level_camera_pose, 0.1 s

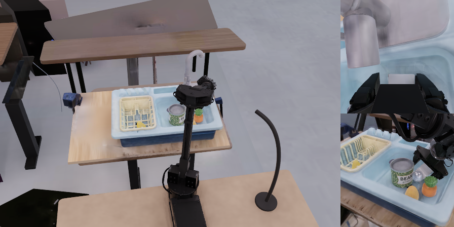R 72 891 1039, -44 85 29, 88 47 -2, 51. Camera 927, 0 67 74, 100 0 0
R518723510456585529588547498051

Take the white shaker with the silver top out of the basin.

R518723510456585528588547498052
